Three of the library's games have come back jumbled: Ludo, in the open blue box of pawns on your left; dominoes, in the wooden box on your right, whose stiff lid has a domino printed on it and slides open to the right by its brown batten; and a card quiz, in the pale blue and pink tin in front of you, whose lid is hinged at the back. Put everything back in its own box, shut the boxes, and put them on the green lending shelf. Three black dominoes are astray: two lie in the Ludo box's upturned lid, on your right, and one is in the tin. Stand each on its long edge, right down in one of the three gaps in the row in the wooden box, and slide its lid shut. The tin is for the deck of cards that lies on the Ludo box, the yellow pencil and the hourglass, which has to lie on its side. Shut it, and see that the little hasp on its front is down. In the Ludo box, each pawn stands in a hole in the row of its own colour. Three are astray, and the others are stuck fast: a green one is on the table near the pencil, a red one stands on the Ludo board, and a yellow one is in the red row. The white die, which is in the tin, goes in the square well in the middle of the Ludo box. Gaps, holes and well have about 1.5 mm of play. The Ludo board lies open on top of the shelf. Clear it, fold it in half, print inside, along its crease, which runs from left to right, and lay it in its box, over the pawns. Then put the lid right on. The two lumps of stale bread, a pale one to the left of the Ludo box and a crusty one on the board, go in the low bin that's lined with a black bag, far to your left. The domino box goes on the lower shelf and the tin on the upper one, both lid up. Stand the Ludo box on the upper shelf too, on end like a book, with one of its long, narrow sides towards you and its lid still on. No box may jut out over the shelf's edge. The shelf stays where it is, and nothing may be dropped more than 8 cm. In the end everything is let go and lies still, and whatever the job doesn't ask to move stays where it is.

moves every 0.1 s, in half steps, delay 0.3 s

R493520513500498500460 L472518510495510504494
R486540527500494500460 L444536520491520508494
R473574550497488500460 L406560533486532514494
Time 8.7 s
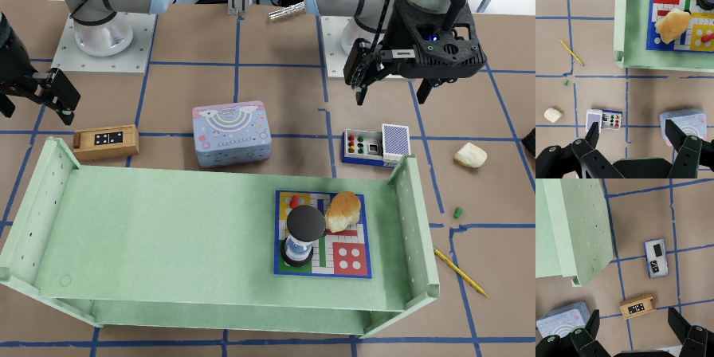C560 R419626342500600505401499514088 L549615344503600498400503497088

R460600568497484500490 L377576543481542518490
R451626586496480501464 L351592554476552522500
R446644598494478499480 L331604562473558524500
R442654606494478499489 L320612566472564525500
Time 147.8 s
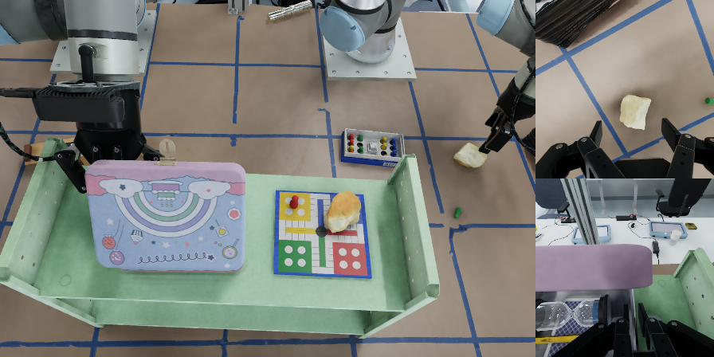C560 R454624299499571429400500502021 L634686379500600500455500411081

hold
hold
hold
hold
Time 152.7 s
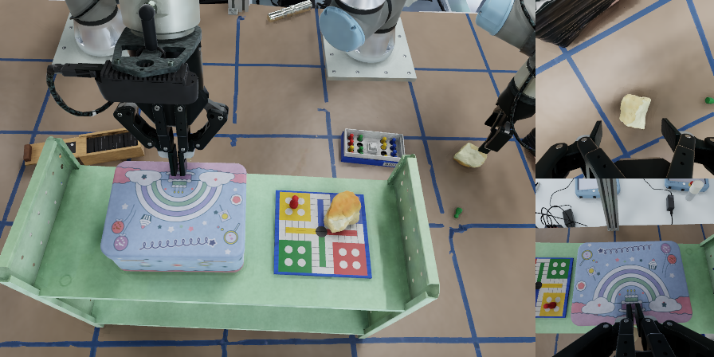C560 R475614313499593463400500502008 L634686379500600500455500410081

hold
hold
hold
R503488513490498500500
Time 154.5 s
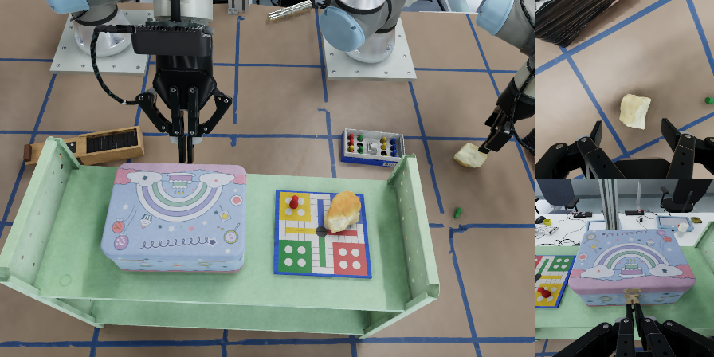C560 R475624322499571430400500501008 L634686379500600500455500410081

R500504484
R501502489
R499502493
R501502494
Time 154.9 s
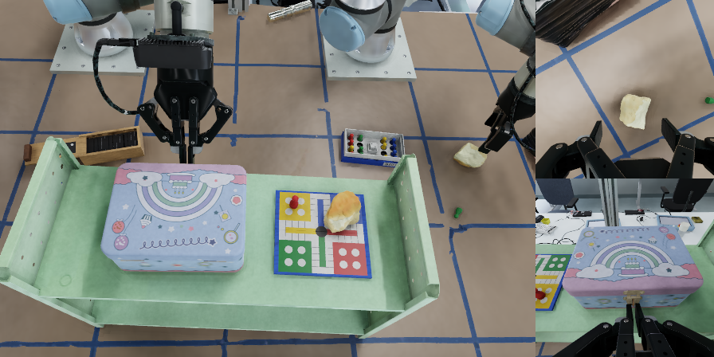C560 R475626320499571430400500501008 L634686379500600500455500410081

R499502496
hold
hold
hold
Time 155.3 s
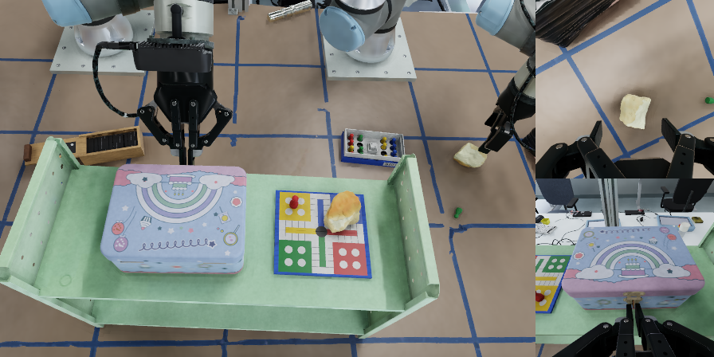C560 R475626319499571430400500501008 L634686379500600500455500410081

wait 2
L493526495500514500500
L487552493498528501500
L485574491498532501500
L485588494500530500500
L487588497500522500500
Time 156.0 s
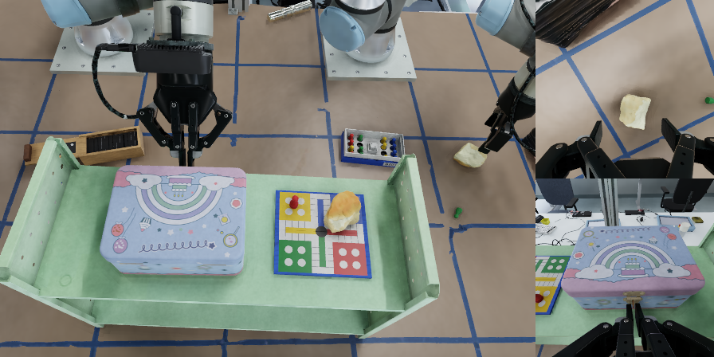C560 R475626319499571430400500501008 L634686379500600500454500411081

L492584499500512500500
L493562501501506502500
L496542501
L496524501501502502460
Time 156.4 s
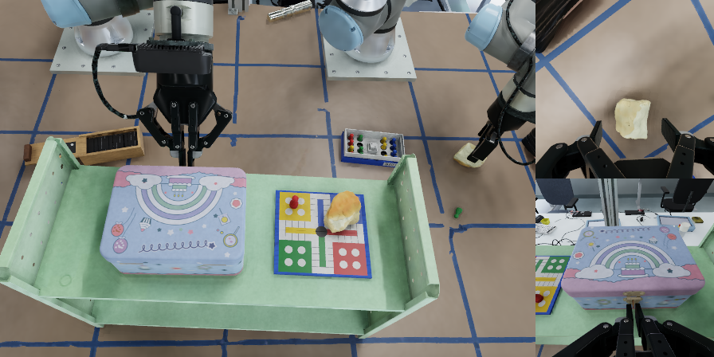C560 R475626319499571430400500501008 L632695378500600500444500417081

L498514501500502500460
L498508501500502500460
L498504501
L498502501500500500460
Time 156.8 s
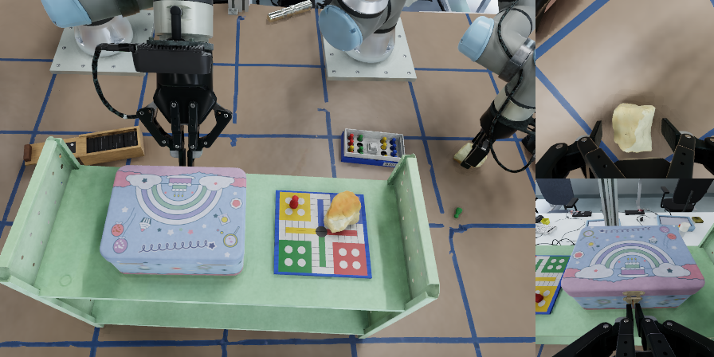C560 R475626319499571430400500501008 L632701377500600500442500418081

L498502501500500500460
L498500501500500500460
L498500501500500500460
L500500500500500500460
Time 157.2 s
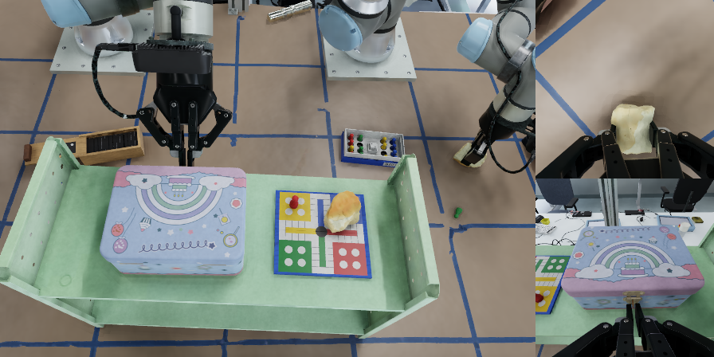C560 R475626319499571430400500501008 L632702378500600500442500419042

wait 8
R499488527 L500472500
R496478552 L500444500
R455500572508498501521 L524404491500490500490
R417526585517494502521 L547372482500482500490
